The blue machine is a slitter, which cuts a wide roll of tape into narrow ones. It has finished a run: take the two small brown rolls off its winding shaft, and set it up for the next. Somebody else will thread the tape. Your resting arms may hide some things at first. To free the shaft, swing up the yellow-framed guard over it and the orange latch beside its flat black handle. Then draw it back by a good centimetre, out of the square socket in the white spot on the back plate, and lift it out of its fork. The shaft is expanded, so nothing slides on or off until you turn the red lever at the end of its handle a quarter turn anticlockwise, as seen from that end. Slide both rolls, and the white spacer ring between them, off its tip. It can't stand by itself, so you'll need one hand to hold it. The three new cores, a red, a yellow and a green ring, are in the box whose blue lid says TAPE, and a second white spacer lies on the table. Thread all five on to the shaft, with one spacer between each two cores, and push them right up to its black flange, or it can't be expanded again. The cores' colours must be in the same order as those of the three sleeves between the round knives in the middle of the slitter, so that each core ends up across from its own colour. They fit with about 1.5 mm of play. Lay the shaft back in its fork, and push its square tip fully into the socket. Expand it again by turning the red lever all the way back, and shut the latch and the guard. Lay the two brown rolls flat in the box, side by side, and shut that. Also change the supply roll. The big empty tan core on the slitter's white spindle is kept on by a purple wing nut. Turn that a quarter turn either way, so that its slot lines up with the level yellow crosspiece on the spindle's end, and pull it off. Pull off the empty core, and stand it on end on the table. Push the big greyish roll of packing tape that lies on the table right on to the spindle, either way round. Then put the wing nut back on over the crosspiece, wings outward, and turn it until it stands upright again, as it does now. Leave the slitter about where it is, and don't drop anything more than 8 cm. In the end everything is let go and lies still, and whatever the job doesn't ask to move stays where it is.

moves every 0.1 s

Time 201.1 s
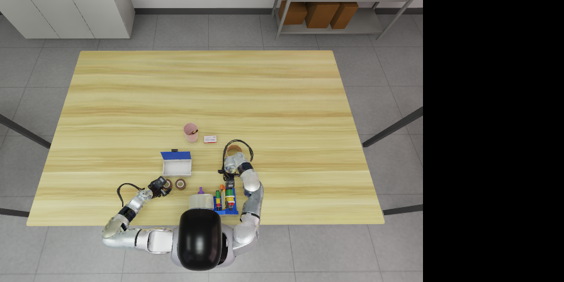C567 R522770308499598482600502505020e539707287 L447768305540577549424498565057e415708247

L504467501500500498488
L514474510500499498488
L521478519500499498488
L521481521500499499488
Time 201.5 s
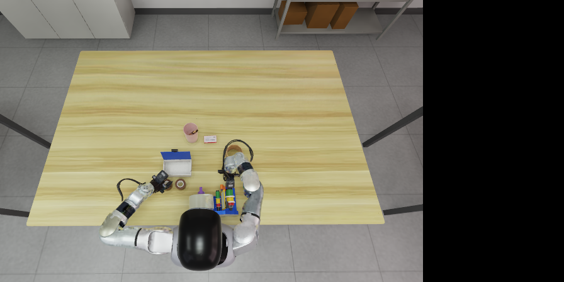C567 R522770308499598482600502506020e539707287 L452758310542575551424498565040e415704251

L521487520498498499488
L523490522498498500488
L523492523497498500488
L519495522497498501488
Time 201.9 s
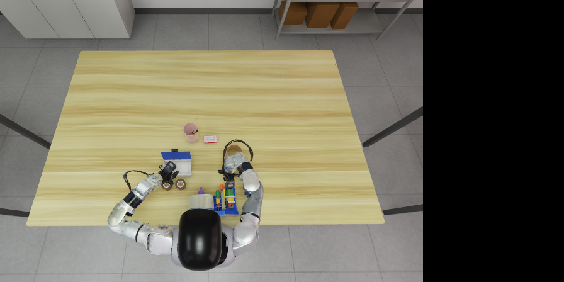C567 R522770308499598482600502506020e539707287 L461753319542575551424499565022e418709260

L517497520497498501488
L515498518498498500489
L512498516499498500491
L507498510499499500494
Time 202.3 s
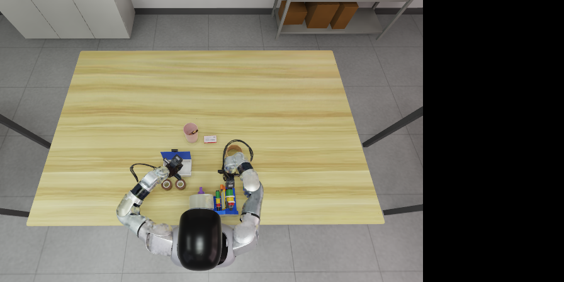C567 R522770308499598482600502506020e539707287 L467753325541576550423500564004e423712268

L503503506500499500495
L501507504
L503507505
L502506505
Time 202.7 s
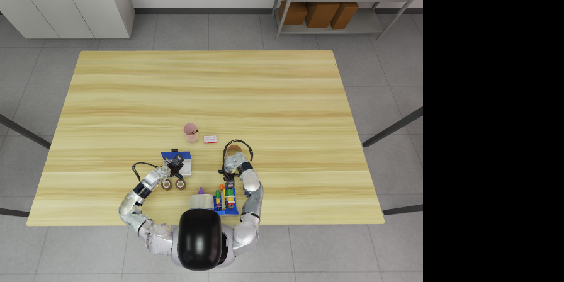C567 R522770308499598482600502506020e539707287 L467756326541577550422500563000e425713269

L502506505
L502506504501500500504
L502506504
L502505503
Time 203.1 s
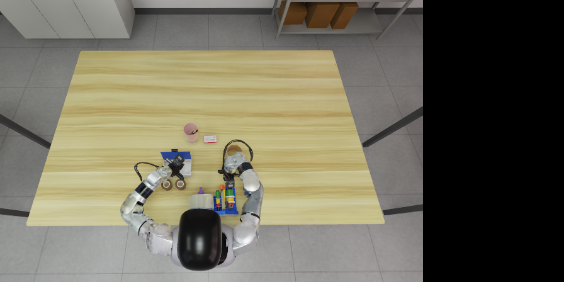C567 R522770308499598482600502506020e539707287 L468758327540577550422500563000e425714269

L502502503
L501499502
L501498502
L501498502
L501498502
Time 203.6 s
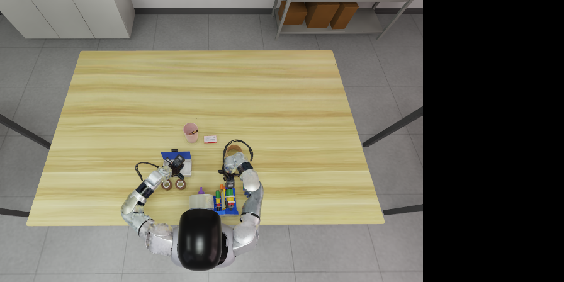C567 R522770308499598482600502506020e539707287 L468759327540577550422500563000e426715269

L501498502
L501498501
L501498501
L501498501
L501498501
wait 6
R501501498 L490499489500500500518
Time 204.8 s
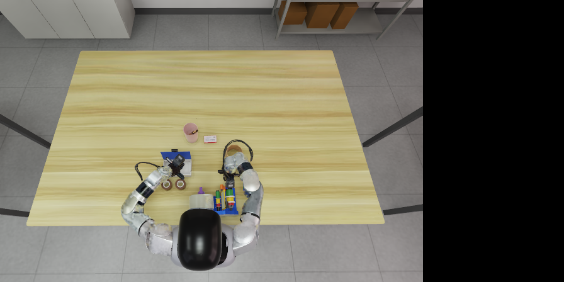C567 R522770308499598482600502506020e539707287 L468759327540576551422499563003e425714268

R501501497 L480497478500501500518
R501501497 L480497475500501499512
R501501496 L484494475500502498521
R501501495 L482494473500502498519
